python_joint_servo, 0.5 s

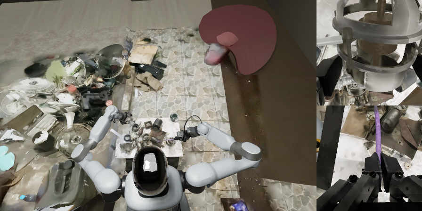R joints 5 16 -68 101 33 3 -45, 375 -181 171, 6 67 -74, 100 1 10, 6. L joints 6 -49 29 -75 -154 18 -68, 601 196 160, 24 -30 -92, 68 -62 38, 82. Camera -122 -29 1506, 53 -3 -85, -8 -100 -2
right.servo_j([0.090, 0.283, -1.184, 1.770, 0.584, 0.050, -0.790])
right.gripper.move(0.006)
left.servo_j([0.109, -0.862, 0.508, -1.314, -2.681, 0.307, -1.186])
left.gripper.move(0.082)

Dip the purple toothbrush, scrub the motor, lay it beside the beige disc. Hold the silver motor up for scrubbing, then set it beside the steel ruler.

right.servo_j([-0.070, 0.228, -1.148, 1.752, 0.560, 0.085, -0.779])
right.gripper.move(0.000)
left.servo_j([0.127, -0.920, 0.380, -1.109, -2.711, 0.275, -1.243])
left.gripper.move(0.040)
